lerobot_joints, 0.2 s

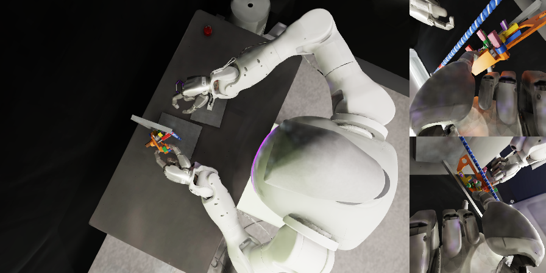R joints 87 -45 -19 96 -62 -28 -5, 519 -25 206, 21 77 -60, -98 19 -10, 21, tips -51 -72 198, -48 -99 197, -29 -70 100, -9 -76 95, 8 -85 85. L joints 10 -35 57 104 -98 -42 -21, 505 143 185, 75 -63 -20, 64 77 -4, 32, tips -47 77 195, -46 119 195, -23 78 97, -4 79 90, 17 85 83. Camera 347 107 1089, 4 -9 -100, -90 -44 0
{"right_j1.pos": 87.5, "right_j2.pos": -45.3, "right_j3.pos": -19.3, "right_j4.pos": 95.6, "right_j5.pos": -61.7, "right_j6.pos": -28.4, "right_j7.pos": -4.9, "right_grip.pos": 23, "right_thumb_x.pos": -50.6, "right_thumb_y.pos": -71.9, "right_thumb_z.pos": 198.0, "right_index_x.pos": -47.5, "right_index_y.pos": -98.8, "right_index_z.pos": 196.9, "right_middle_x.pos": -29.2, "right_middle_y.pos": -70.3, "right_middle_z.pos": 100.1, "right_ring_x.pos": -9.1, "right_ring_y.pos": -75.6, "right_ring_z.pos": 95.2, "right_little_x.pos": 8.5, "right_little_y.pos": -85.0, "right_little_z.pos": 84.8, "left_j1.pos": 9.7, "left_j2.pos": -34.8, "left_j3.pos": 57.1, "left_j4.pos": 104.5, "left_j5.pos": -97.7, "left_j6.pos": -42.2, "left_j7.pos": -20.8, "left_grip.pos": 33, "left_thumb_x.pos": -47.1, "left_thumb_y.pos": 76.7, "left_thumb_z.pos": 194.6, "left_index_x.pos": -45.8, "left_index_y.pos": 118.7, "left_index_z.pos": 195.2, "left_middle_x.pos": -23.4, "left_middle_y.pos": 77.7, "left_middle_z.pos": 97.2, "left_ring_x.pos": -3.7, "left_ring_y.pos": 78.7, "left_ring_z.pos": 90.5, "left_little_x.pos": 16.5, "left_little_y.pos": 85.2, "left_little_z.pos": 83.2}

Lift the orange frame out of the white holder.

{"right_j1.pos": 87.5, "right_j2.pos": -45.3, "right_j3.pos": -19.3, "right_j4.pos": 95.6, "right_j5.pos": -61.7, "right_j6.pos": -28.4, "right_j7.pos": -4.9, "right_grip.pos": 24, "right_thumb_x.pos": -50.6, "right_thumb_y.pos": -72.0, "right_thumb_z.pos": 197.9, "right_index_x.pos": -47.4, "right_index_y.pos": -98.6, "right_index_z.pos": 196.7, "right_middle_x.pos": -29.2, "right_middle_y.pos": -70.3, "right_middle_z.pos": 100.1, "right_ring_x.pos": -9.1, "right_ring_y.pos": -75.6, "right_ring_z.pos": 95.2, "right_little_x.pos": 8.4, "right_little_y.pos": -85.1, "right_little_z.pos": 84.8, "left_j1.pos": 9.3, "left_j2.pos": -34.3, "left_j3.pos": 57.6, "left_j4.pos": 104.5, "left_j5.pos": -98.0, "left_j6.pos": -41.8, "left_j7.pos": -20.7, "left_grip.pos": 0, "left_thumb_x.pos": -47.1, "left_thumb_y.pos": 76.6, "left_thumb_z.pos": 194.7, "left_index_x.pos": -45.7, "left_index_y.pos": 118.5, "left_index_z.pos": 195.2, "left_middle_x.pos": -23.5, "left_middle_y.pos": 77.7, "left_middle_z.pos": 97.1, "left_ring_x.pos": -3.7, "left_ring_y.pos": 78.7, "left_ring_z.pos": 90.5, "left_little_x.pos": 16.5, "left_little_y.pos": 85.3, "left_little_z.pos": 83.2}
